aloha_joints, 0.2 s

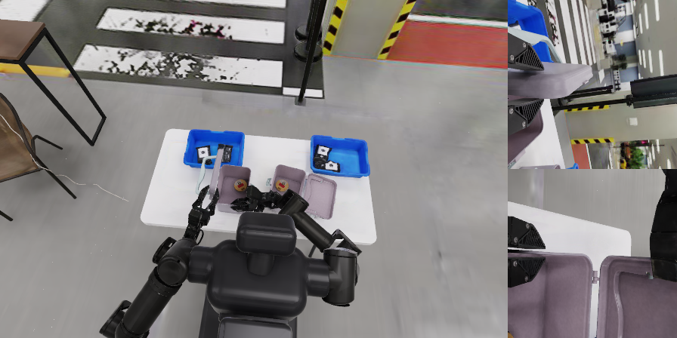R joints -23 -23 51 -107 -4 35 45, 348 130 113, 2 82 -58, 100 0 3, 10. L joints 50 29 3 -139 13 -3 8, 363 222 248, 97 -21 -10, -22 -97 -13, 34. Camera -131 18 1343, 49 3 -87, 9 -100 2
[0.880, 0.512, 0.061, -2.417, 0.220, -0.056, 0.145, 0.33, -0.410, -0.405, 0.891, -1.866, -0.066, 0.614, 0.791, 0.10]

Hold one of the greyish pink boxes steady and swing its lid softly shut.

[0.865, 0.532, 0.024, -2.441, 0.118, -0.002, 0.178, 0.32, -0.401, -0.433, 0.865, -1.929, -0.087, 0.651, 0.798, 0.34]
